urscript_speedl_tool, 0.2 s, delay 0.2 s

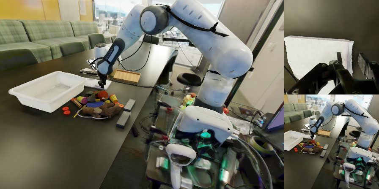R -242 516 918, -3 97 26, -10 25 -96, 35. Camera 560, 8 52 85, 99 -15 0

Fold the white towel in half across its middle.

speedl(in_tool([0.002, 0.006, 0.027, -0.01, 0.02, -0.02]), a=5)
rq_move(154)
